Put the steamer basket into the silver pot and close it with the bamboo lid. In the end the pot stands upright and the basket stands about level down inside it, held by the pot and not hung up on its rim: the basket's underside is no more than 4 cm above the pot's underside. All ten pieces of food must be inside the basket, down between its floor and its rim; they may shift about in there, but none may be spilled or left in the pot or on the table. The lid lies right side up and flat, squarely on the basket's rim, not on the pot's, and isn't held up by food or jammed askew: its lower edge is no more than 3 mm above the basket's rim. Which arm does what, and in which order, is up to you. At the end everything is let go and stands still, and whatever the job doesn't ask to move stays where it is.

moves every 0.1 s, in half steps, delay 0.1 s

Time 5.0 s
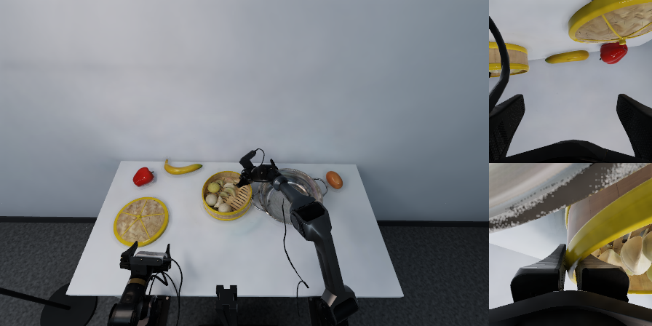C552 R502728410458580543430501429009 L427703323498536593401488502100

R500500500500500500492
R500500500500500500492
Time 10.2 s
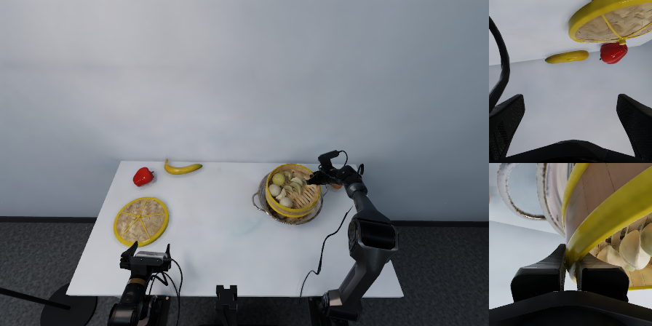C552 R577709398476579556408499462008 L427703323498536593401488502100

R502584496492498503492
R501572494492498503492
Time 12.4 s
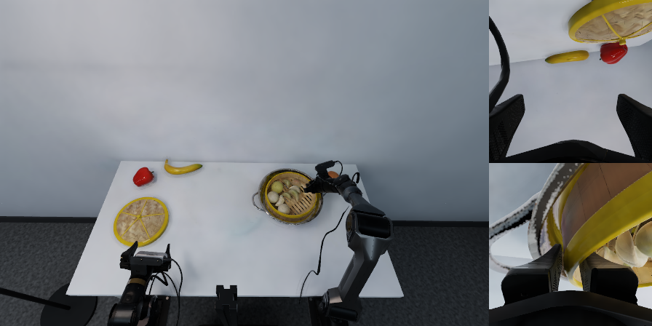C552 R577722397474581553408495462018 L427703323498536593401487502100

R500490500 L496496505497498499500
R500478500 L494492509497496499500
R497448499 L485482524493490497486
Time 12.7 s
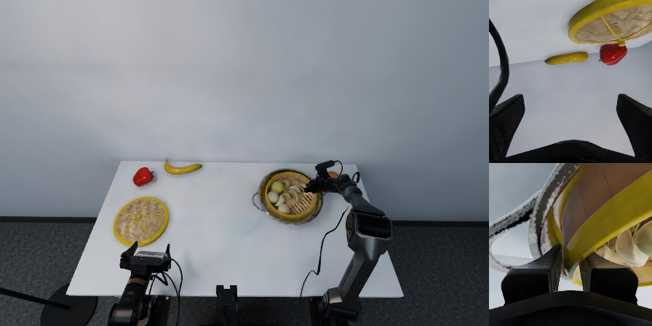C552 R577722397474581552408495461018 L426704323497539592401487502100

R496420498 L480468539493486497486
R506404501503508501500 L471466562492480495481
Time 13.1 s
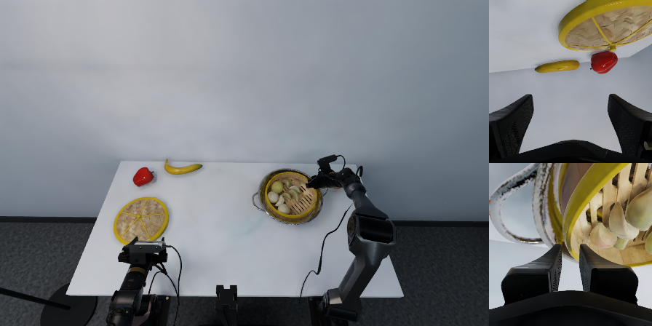C552 R578710398475581552407495462018 L422702330488547588401489493075

R585436510496542498506 L452498595492478491487
R622458516493558497500 L442516599491478489482
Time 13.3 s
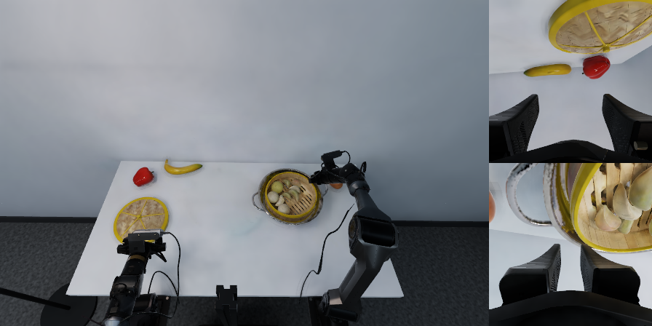C552 R584705399480582553404496471023 L418702337484551584401491487063

R644472521493568497500 L435530602491478489488
R650488522491572497500 L427544597492478488483
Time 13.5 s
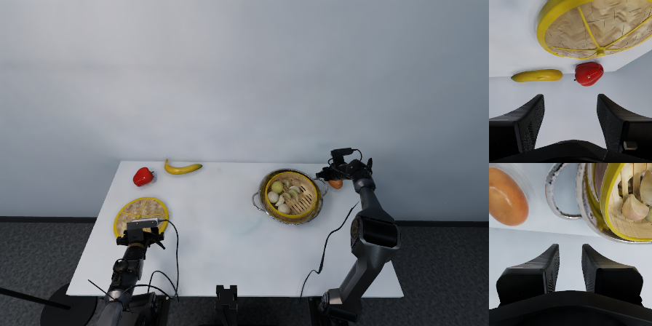C552 R595701401491583555401497489023 L413706345480556580402493481052

R649500521489572498500 L424554592492478488487
R627504516492562498500 L432550575495480489489
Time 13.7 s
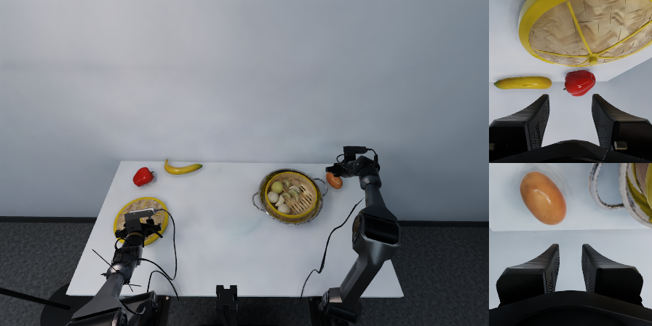C552 R608701403503585553400498509023 L407712352477561576403495475040

R606502513494552499500 L438544559496484491494
R572502508496536498500 L453526542500486493500
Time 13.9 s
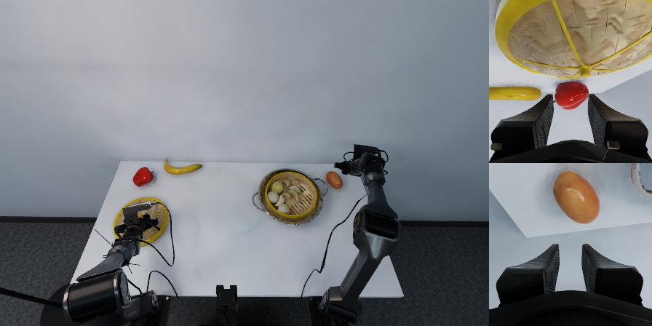C552 R618702404512586549403499525023 L402717356475564573405497470035

R548500507497524499500 L467516531501490494500
R524498504500514500500 L481504519
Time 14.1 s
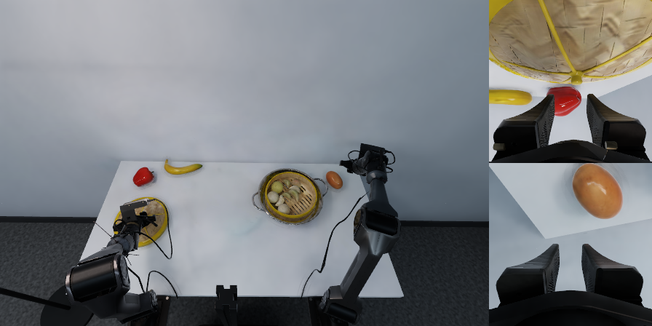C552 R622702404516587547405501532023 L399719358475565572405498468034

R511498502500508500500 L489498512
R503498501 L495494510
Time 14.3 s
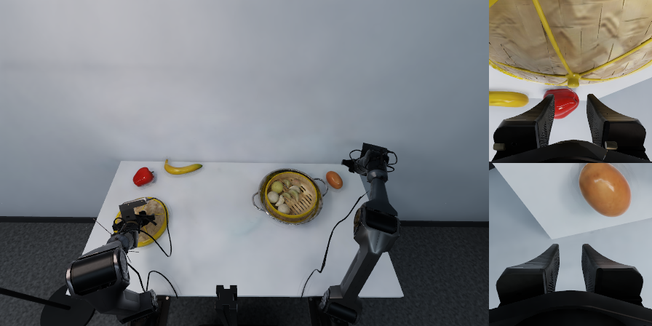C552 R624702404517587546406501534023 L398719359474565571406499467034

L497494509
R499496503 L497494509
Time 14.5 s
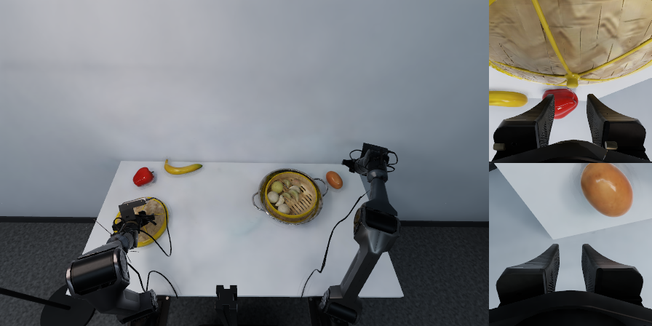C552 R624702404518587546406501534023 L398719359474565571406499467034

R499496503 L497494509
R499496503 L498494508
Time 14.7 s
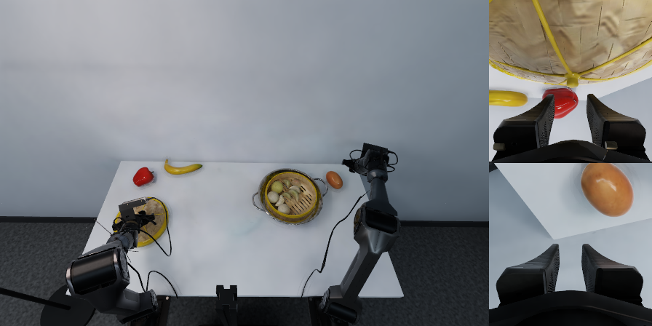C552 R624702404518587546406501535023 L398719359474565572406499467034

L499496506
hold
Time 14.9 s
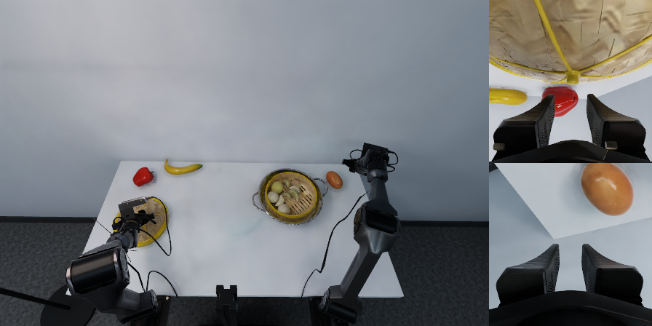C552 R624702405518587546406501535023 L398719360474564572406499467034

hold
hold
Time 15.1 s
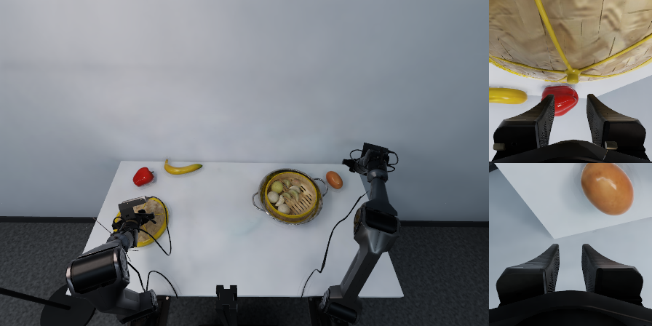C552 R624702405518587546406501535023 L398719360474564572406499467034

hold
L498514501
L496526500
L496532500
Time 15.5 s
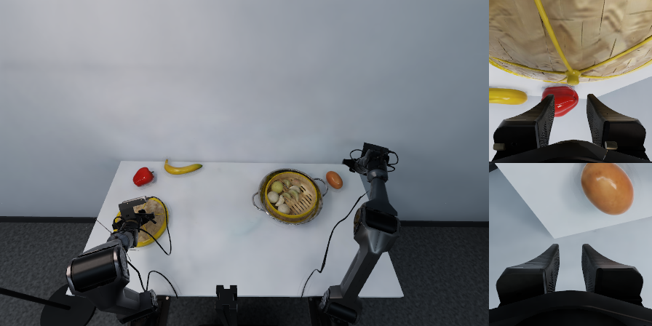C552 R624702405518587546406501535023 L398720361474564573406500467034

L495534496
L497526492
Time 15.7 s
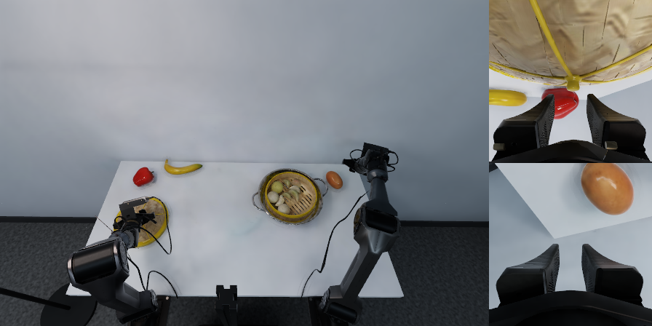C552 R624702405518587546406501535023 L397722362474563573406500467034

L500516488
L500510488
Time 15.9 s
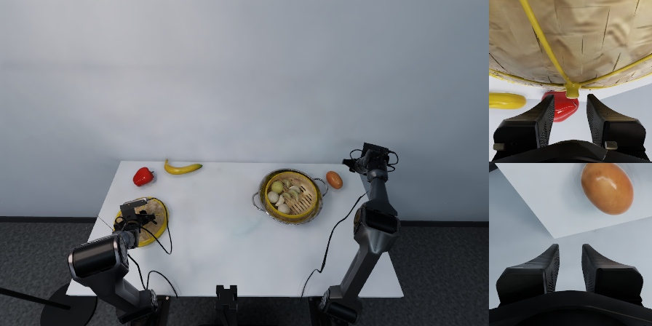C552 R624702405518587546406501535023 L397723362474563573406500467034

L500510488
L501510487
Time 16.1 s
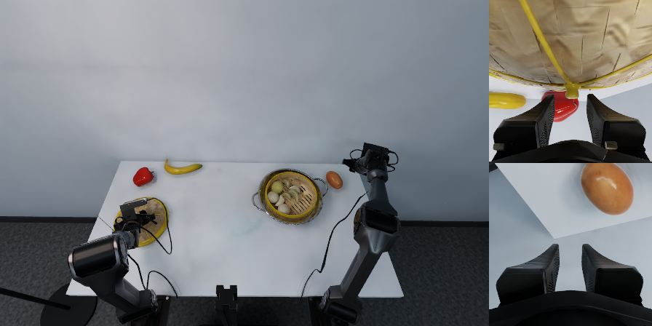C552 R624702405518587546406501535023 L397723362474563573406500467034

L502510489
L501508490
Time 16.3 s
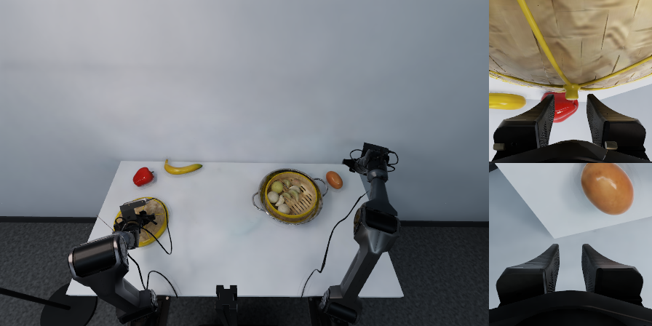C552 R624702405518587546406501535023 L397724361474563573406500467034

L501504494
L501502497500500500466
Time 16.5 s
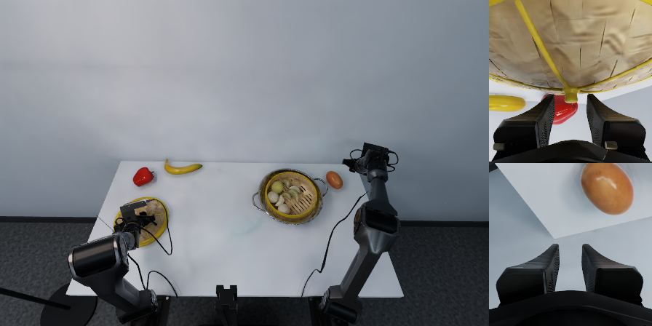C552 R624702405518587546406501535023 L397724360474564572406499467034

L500500500501500502466
L500500500503500501481
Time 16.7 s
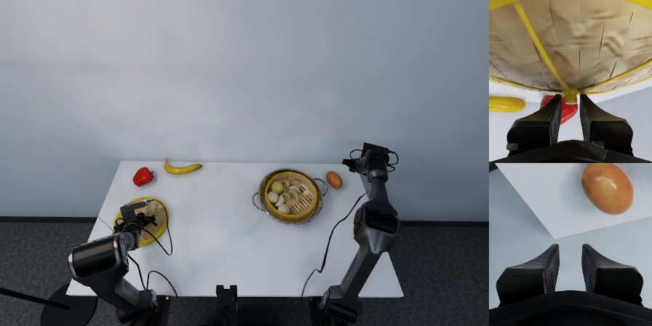C552 R624702405518587546406501535023 L397724360474564573406499467013

L500500500502500499488
L501500502500500500488
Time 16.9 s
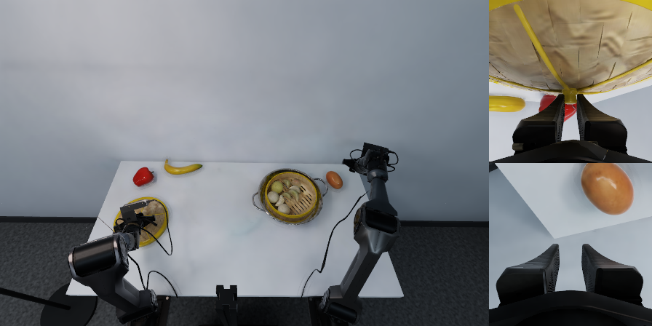C552 R624702405518587546406501535023 L397724360473563573406499466013

L501500502500500500488
hold
